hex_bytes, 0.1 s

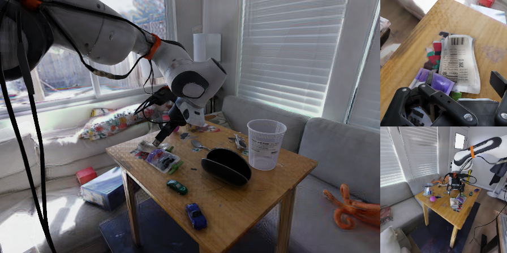R -122 347 699, -60 78 18, 30 0 95, 88. Camera 400, -1 39 92, 100 3 0

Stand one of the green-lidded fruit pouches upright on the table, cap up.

84480489A800800800006
